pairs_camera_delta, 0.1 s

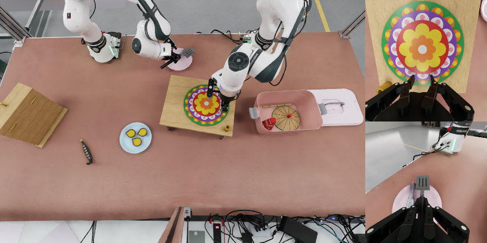R -31 -417 1183, 55 -15 82, 59 76 -27, 20. L 208 -81 939, 6 34 94, 18 -93 33, 50. Camera 1046, -2 -34 -94

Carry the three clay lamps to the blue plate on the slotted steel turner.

R: position x=+2 y=+6 z=+12 rotation rx=-0.6 ry=+0.9 rz=-0.2 grip=-20 | L: position x=+0 y=+0 z=+0 rotation rx=+0.0 ry=+0.0 rz=+0.1 grip=-1
